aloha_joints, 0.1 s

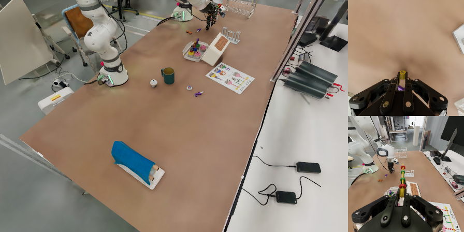R joints 15 -2 19 -121 64 136 -93, 472 -64 366, 7 78 -62, 100 -9 0, 17. L joints -14 3 -6 -162 -26 154 -32, 290 408 17, -20 -16 -97, 62 -78 0, 18. Camera 861 -1148 858, -32 50 -81, 86 50 -3
[-0.241, 0.055, -0.097, -2.832, -0.457, 2.683, -0.551, 0.20, 0.264, -0.034, 0.328, -2.111, 1.118, 2.382, -1.621, 0.19]

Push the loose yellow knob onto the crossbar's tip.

[-0.241, 0.049, -0.097, -2.834, -0.451, 2.678, -0.569, 0.00, 0.264, -0.034, 0.328, -2.111, 1.118, 2.382, -1.621, 0.00]
